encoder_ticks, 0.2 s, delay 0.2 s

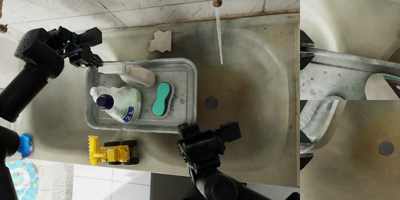R joints 1 -35 45 -138 -125 -41 -78, 281 -45 268, 18 44 -88, -92 -23 -31, 11. L joints -74 42 -90 -69 15 36 -76, 516 285 273, -17 -20 -97, -96 -18 21, 11. Camera 307 -202 1077, 9 32 -94, 4 -95 -32
2061,1653,2565,476,623,1577,1164,11,1201,2522,1019,1262,2224,2457,1181,11

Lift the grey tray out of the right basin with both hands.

1991,1713,2669,513,677,1513,1143,0,1204,2552,1015,1309,2214,2384,1165,0
